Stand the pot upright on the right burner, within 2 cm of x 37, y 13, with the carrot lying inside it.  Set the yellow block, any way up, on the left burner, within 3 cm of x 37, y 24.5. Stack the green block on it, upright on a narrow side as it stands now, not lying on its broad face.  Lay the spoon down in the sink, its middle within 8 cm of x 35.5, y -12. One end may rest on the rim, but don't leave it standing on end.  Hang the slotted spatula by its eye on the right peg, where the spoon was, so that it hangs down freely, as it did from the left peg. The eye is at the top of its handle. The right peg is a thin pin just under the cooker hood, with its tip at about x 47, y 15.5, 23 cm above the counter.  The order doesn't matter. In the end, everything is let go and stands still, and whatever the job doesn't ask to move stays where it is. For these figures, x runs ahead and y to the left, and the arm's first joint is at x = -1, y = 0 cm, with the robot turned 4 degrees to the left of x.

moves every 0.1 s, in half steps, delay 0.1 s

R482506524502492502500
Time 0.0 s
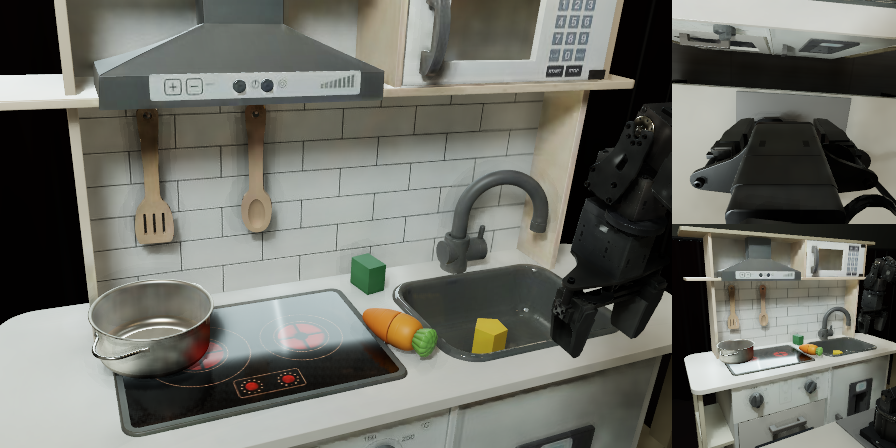C523 R552568358498599514410504457051

R464508551509486507500
R455514564507482507500
R455514564505480508500
R453512564507480509500
R466506547507486507500
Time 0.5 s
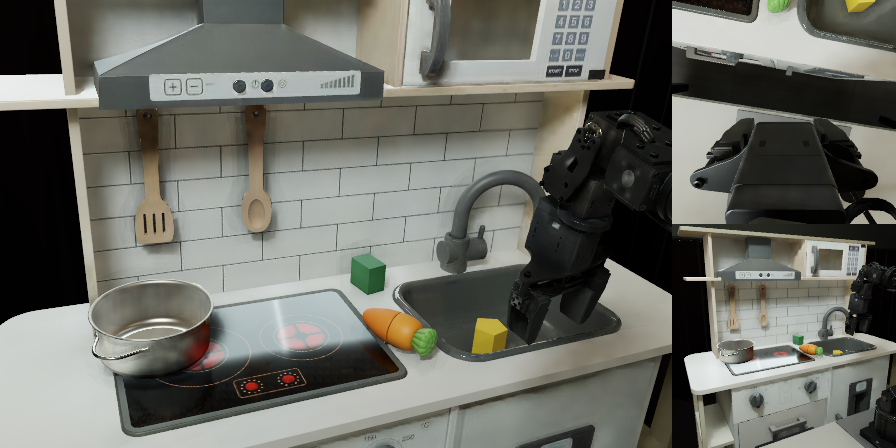C523 R545572369493598516415503447051

R464508547505486508500
R457508558509484509500
R451512566507482507500
R464508547504486506500
R464510547505486508500
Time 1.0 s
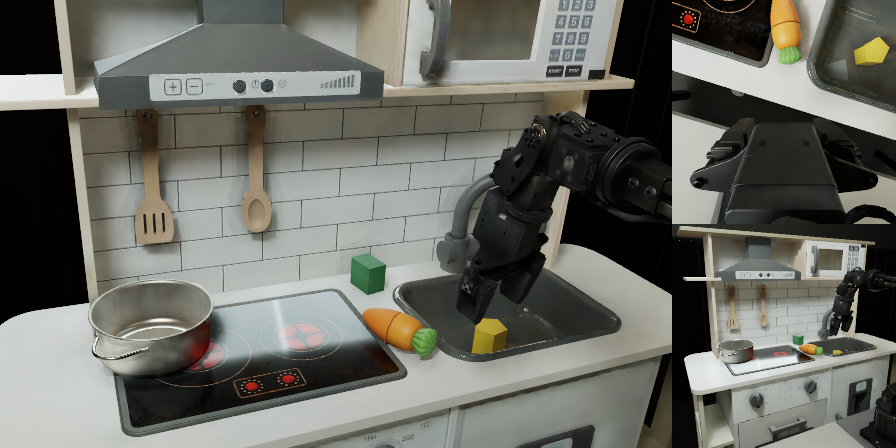C523 R537575381487598518423501436051

R457508558509482509500
R453512566509482509500
R464508547505488508500
R469512539504490506500
R467510541507490507500
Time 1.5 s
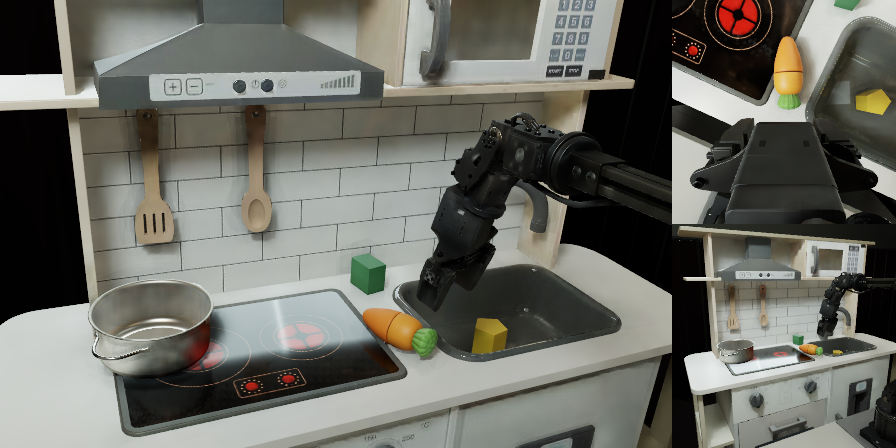C523 R530578393480596519432500426051

R469510537505490508500
R475510532504492506500
R478506526504496506500
R483500517504498504500
R487502511504498504500
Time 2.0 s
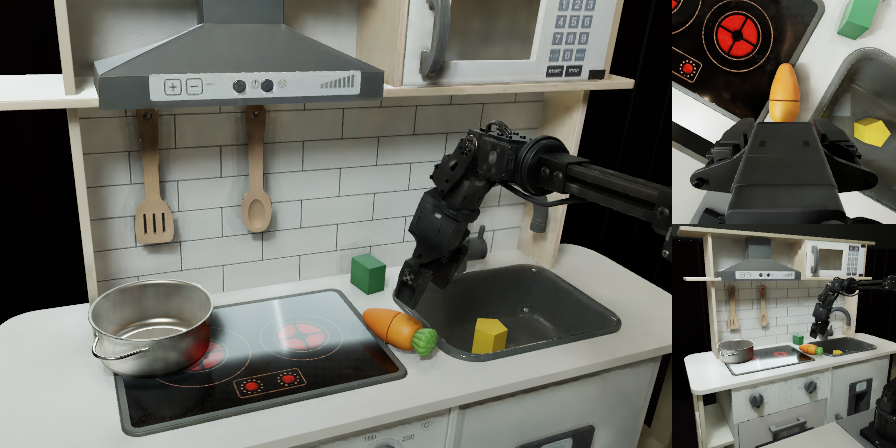C523 R525582399476595518437499422051

R489506509504498504500
R491508509
R491510507
R491512507
R490510505
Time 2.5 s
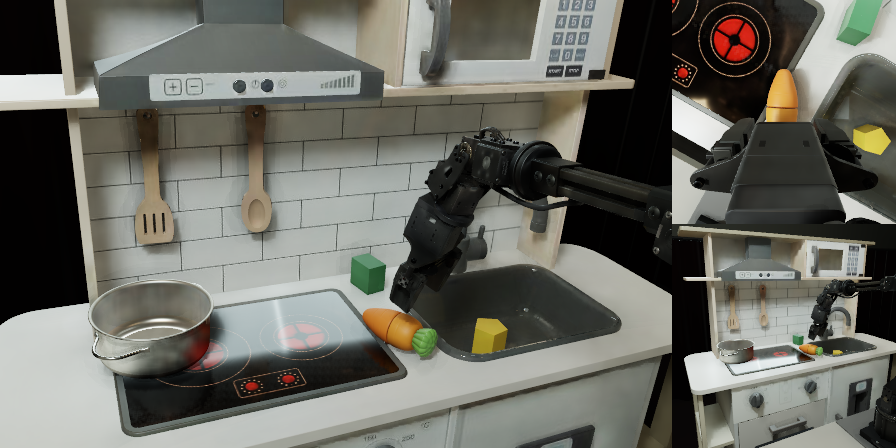C523 R524584400476595519438500422051

R492502505
R492498505
R492496505
R492496505
R492496505504500504500
R492496503
R492496505
R492496505
